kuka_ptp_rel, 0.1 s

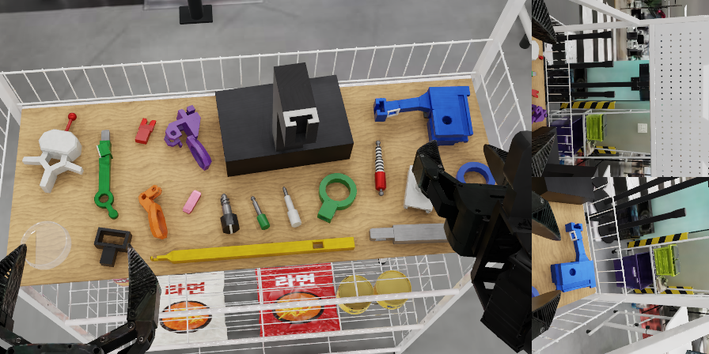R joints -1 -13 8 -116 -36 50 -34, 571 -221 119, 86 -9 -50, -14 -99 -6, 59. L joints 33 13 -6 -138 6 17 10, 457 198 224, 100 -6 -7, -6 -100 -3, 94. Camera 239 38 774, 43 -3 -90, -8 -100 0

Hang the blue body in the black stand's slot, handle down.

R: PTP_REL {A1 -0.96, A2 -1.61, A3 1.47, A4 1.82, A5 -2.20, A6 -1.86, A7 -1.13}
R: GRIP(58.4)
